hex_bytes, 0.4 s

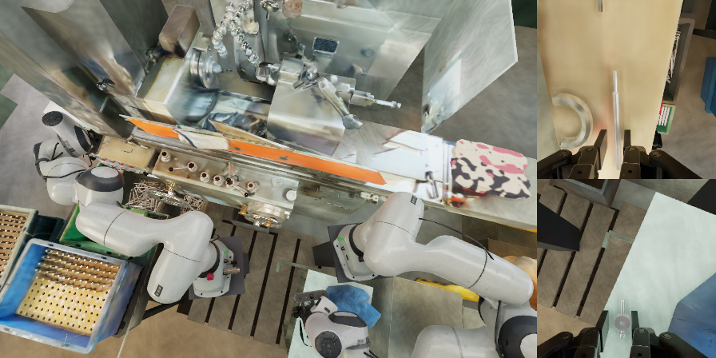R 138 1107 -175, -2 99 12, 99 1 13, 26. L -912 1084 562, -24 96 14, -19 9 -98, 21. Camera 1059, -2 94 33, 100 2 0

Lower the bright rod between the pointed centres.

80E80D6FD8087FD7FDFFF7C981A72A7EC80280CFF1
